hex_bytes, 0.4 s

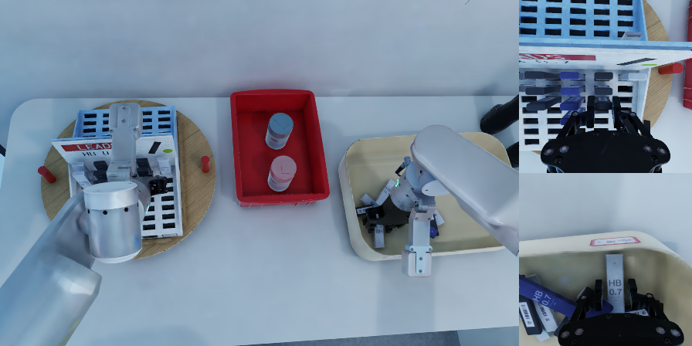R 328 836 214, 1 99 -14, -100 0 -3, 30. L -133 726 258, -5 86 51, 99 -1 10, 19. Camera 868, 9 93 36, 100 -10 0

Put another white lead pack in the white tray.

7ED7F07E88008008009658428147CE7EC8277F2E75
